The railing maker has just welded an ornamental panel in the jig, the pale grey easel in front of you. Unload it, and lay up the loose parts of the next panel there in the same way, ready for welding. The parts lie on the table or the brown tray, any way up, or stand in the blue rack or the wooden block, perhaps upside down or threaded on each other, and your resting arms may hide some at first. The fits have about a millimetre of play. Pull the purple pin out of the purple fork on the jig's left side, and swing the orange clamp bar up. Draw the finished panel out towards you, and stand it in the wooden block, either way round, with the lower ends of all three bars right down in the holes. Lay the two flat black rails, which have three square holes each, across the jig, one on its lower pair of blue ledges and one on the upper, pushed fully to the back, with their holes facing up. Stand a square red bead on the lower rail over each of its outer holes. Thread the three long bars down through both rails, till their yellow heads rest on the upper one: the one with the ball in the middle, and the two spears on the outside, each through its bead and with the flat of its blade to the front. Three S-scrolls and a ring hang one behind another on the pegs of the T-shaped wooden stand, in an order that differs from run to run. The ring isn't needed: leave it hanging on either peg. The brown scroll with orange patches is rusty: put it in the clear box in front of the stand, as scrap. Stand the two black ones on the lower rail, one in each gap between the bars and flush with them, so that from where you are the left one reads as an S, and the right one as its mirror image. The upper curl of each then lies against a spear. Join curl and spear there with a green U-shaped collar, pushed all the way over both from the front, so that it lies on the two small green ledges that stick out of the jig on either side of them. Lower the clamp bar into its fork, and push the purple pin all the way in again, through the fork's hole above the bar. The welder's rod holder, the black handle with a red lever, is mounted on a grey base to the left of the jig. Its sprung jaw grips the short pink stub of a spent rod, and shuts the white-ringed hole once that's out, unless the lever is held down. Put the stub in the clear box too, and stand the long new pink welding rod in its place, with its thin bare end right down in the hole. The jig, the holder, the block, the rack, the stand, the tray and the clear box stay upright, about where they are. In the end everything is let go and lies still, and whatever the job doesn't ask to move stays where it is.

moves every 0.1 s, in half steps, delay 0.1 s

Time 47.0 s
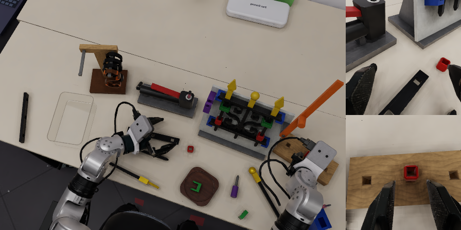C569 R592723303544572554577500436036e554693242 L498721321587534537543486411082e436707265

R512504508
R512506508
R512504510
R509498507
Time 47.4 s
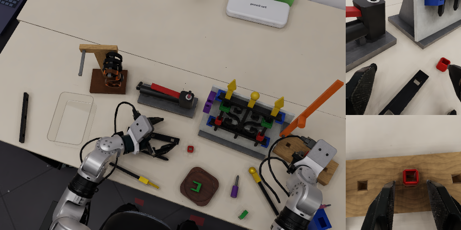C569 R594725304545572553577500436036e554693243 L498721321587534537543486411082e436707265

R506496504
R504492505501500497472
R504494505501500497472
R503494503501500497484
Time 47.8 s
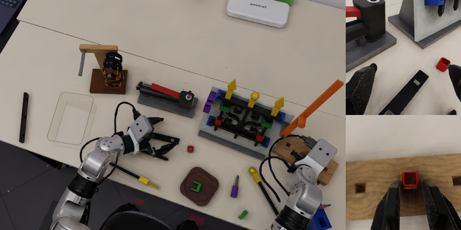C569 R594726304545572553576500436018e554692244 L498721321587534537543486411082e436707265

R503494503501500497491
R503494503501500497491
R501494504501500497491
R503494503
R501494504
R501494504
R503494503
R501494504
R501494504
R501494504
R501494504
R501496504
R503496503
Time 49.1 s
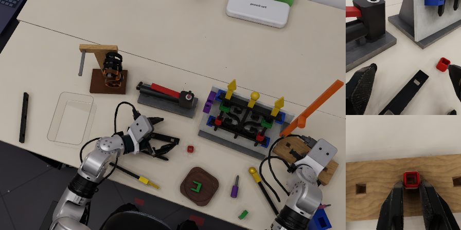C569 R594725304545572553577499436018e554692244 L498721321587534537543486411082e436707265

R501496504
R501496504
R501496504
R501496504
R501496504
R501496502
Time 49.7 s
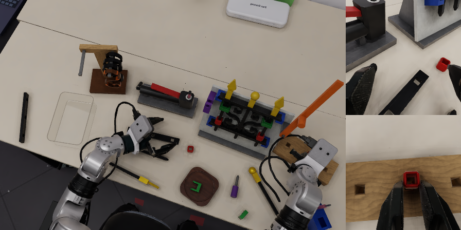C569 R594725304546571553576499435018e554692244 L498721321587534537543486411082e436707265

hold
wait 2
R498480501
R498462501
R497452497504502499490
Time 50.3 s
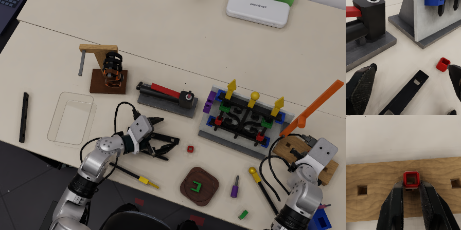C569 R594722305546571553577499436018e554692244 L498721321587534537543486411082e436707265

R493452494508506497490
R478448493516494498490
R461448493523482498490
R434488477513486501490
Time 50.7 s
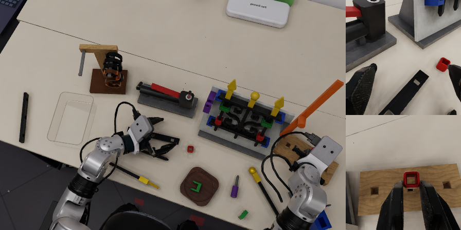C569 R591714303546566559578502438018e552694243 L498721321587534537543486411082e436707265

R410524469504494505490
R407554468491496505490
R430556466483496500490e466540472
R453560477484494497490e488522462
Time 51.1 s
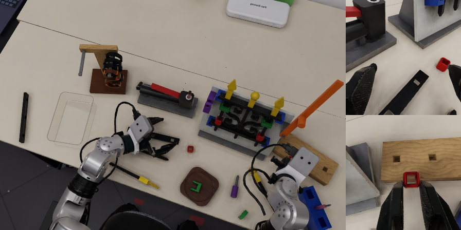C569 R577721298543568559580502439018e546703239 L498721321587534537543486411082e436707265

R460566489487490500490
R476552498494494500490
R489538500
R497526497
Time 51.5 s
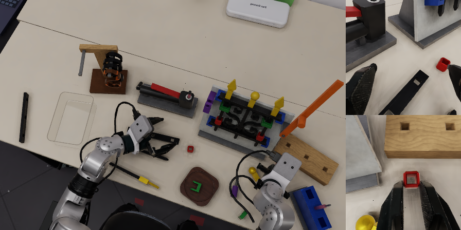C569 R572729297541571558582500443018e545705234 L498721321587534537543486411082e436707265

R500516496
R500510496
R500510494
R498510494
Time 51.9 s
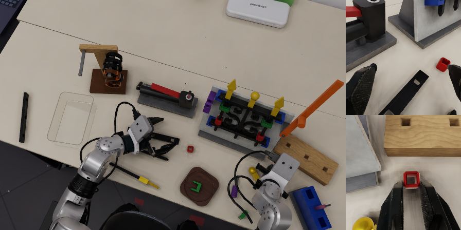C569 R572730297541571558582499443018e545705234 L498721321587534537543486411082e436707265

R498508494
R500508494
R500508494
R498510494
R498510494
R500508494
R498508494
R498508494
R500508494
R498510494
R498508494
R498508494
R500508494
R498508494
R498510494
R498508494
R498508494
R498510494
R498508494
R500508494
R498508494
R498508494
R498508494499500503522
R498508494499500503522
R498508494499500503515
R500508494
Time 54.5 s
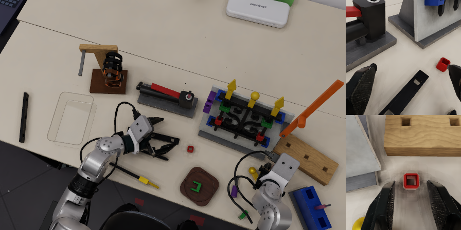C569 R572730297541571558582500443038e545705234 L498721321587534537543486411082e436707265

R500508494
R500508494
R500508494
R489494483
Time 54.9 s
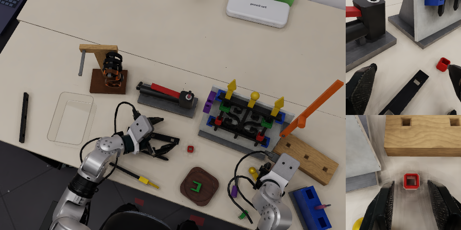C569 R572730297540571558582500443038e544706233 L498721321587534537543486411082e436707265

R480478473
R476468475499488496500
R478470480497478491500
R484476491494462477500e550472462
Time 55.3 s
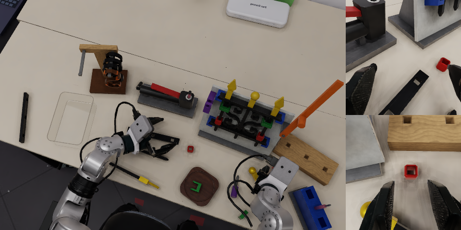C569 R570726293539570559585497447038e546705231 L498721321587534537543486411082e436707265

R484480502491448471500e567454452
R476482511491432463500
R462484518491424463500
R473480512492424454500
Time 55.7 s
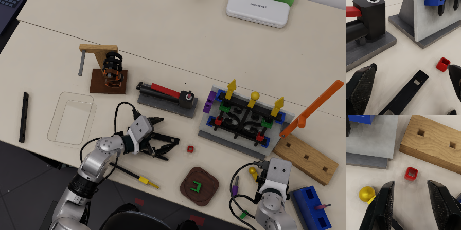C569 R568721294532565569595474481038e556695224 L498721321587534537543486411082e436707265

R470478511493424452500
R472472510494426449500
R470466511495426446500
R472458510492426445500
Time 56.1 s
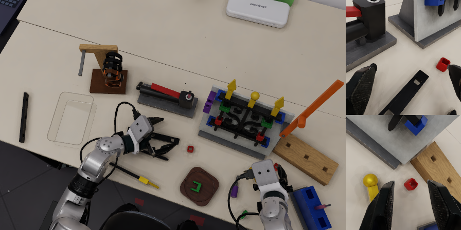C569 R564716295517562576581447526038e564681219 L498721321587534537543486411082e436707265

R473448514494426443500
R475440518493430441500
R473436520495432440500
R478432527493434436500
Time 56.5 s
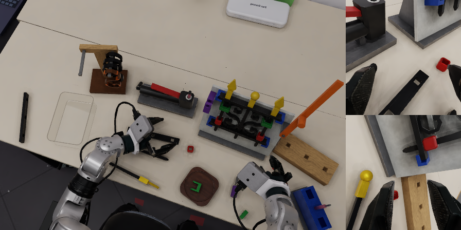C569 R558705298502562578539427557038e566669220 L498721321587534537543486411082e436707265

R482430532493436434500
R489428538493442430500
R496432540492446426500
R493438545489448425500
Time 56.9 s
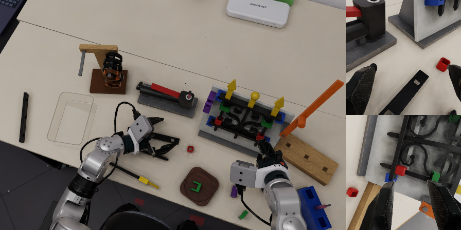C569 R551692305495565576481425563038e566664226 L498721321587534537543486411082e436707265

R498444546487452424500
R498452546483456421500
R500458545482460422500
R499464543476462424500
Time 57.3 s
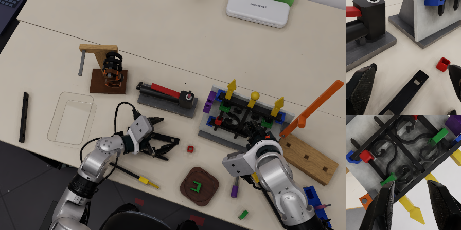C569 R546682313502571570430451552038e564661241 L498721321587534537543486411082e436707265

R500468540475466426500
R501474536474472435500
R503478531475476443500
R509488518484488468500
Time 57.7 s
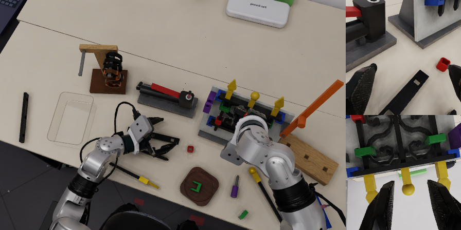C569 R543676320518577561407493537038e557654253 L498721321587534537543486411082e436707265

R515494507493498488500
R514494503
R506490504
R504490505
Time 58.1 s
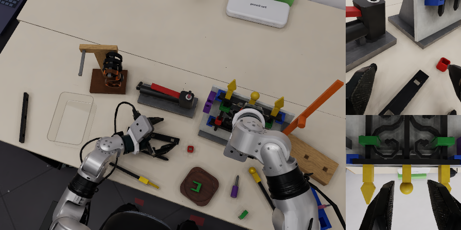C569 R544677320522578558406501534038e554652257 L498721321587534537543486411082e436707265

R501490504
R502490506
R502490506
R502490506
R501490504
R501490504
R500490504
R500490504
R500490504
R500490506
R502490506
R500490504
R500490504
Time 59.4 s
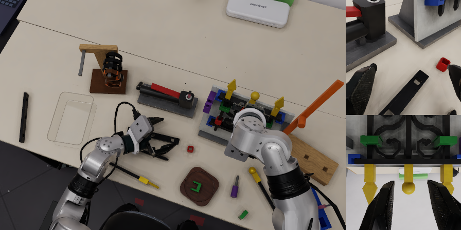C569 R545677321522578558406500535038e553652257 L498721321587534537543486411082e436707265

R500490504
R500490504
R499490503
R499490503
R497492503
R499492503
R499492503
R502504512503502501500
R508514521
R510518520501504502500
R511520517
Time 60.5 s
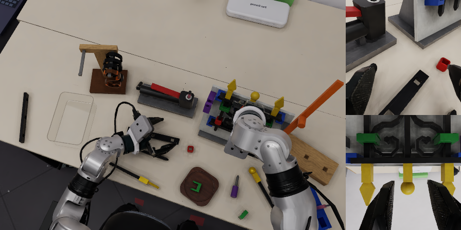C569 R545678323523578559407500536038e553653258 L498721321587534537543486411082e436707265

R510518515
R510516515500504500500
R509514514
R505508509
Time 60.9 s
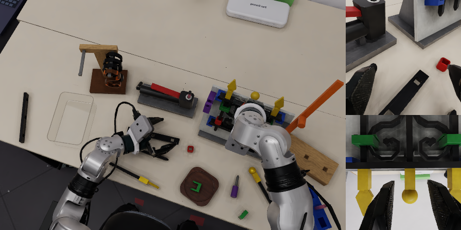C569 R547681325524578558407500537038e552654259 L498721321587534537543486411082e436707265

R505508509
R503512509
R504512511
R505508507
